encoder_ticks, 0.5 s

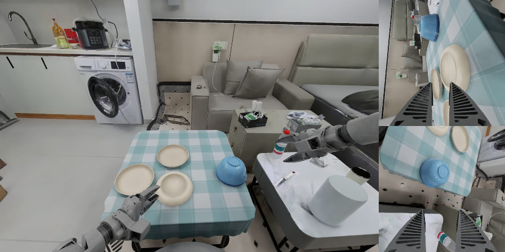R joints -75 -78 26 -106 -9 9 55, 547 -402 260, 58 21 -79, 74 27 61, 78. L joints 79 65 26 -121 46 15 9, 451 155 95, 82 -44 -37, -33 17 -93, 40. Base. Camera 44 21 713, 84 -1 -55, -1 -100 2
1197,1155,2342,841,1941,2149,2679,78,2950,2790,2342,676,2575,2215,2148,40,0,0,2048

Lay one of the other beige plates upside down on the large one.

1197,1155,2342,841,1941,2149,2679,80,2574,2632,2454,731,2555,2285,1611,32,0,0,2049
